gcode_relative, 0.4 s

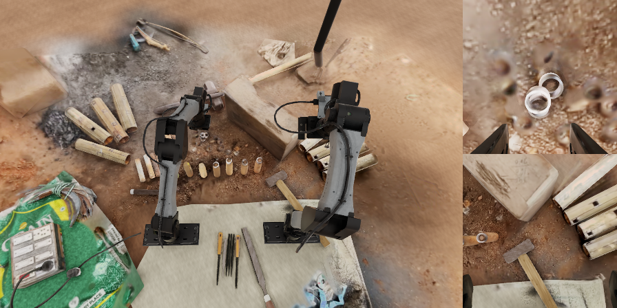R 268 -280 403, 45 -2 -89, -3 -100 0, 98. L 499 139 81, 15 -1 -99, -11 -99 0, 43. Camera -158 -1 1064, 46 0 -89, -2 -100 0

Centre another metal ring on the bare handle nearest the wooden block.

T2 G91 G1 X0.1 Y0.2 Z-0.2 A0.1 B0.0 C0.0 S41.9
